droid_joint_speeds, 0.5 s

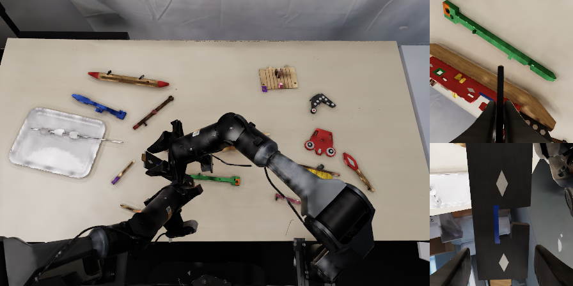R joints 42 105 -79 69 53 100, 221 132 227, -15 84 -52, -98 -6 19, 53. L joints -71 76 -26 71 27 31, 189 67 109, 60 -34 -72, -13 85 -51, 5. Camera 7 2 933, 34 -2 -94, 0 -100 2

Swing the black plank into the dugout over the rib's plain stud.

[-0.21, -0.14, 0.02, -0.12, 0.21, 0.02, 0.45, 0.00, 0.00, 0.00, 0.00, 0.00, -0.02, 1.00]
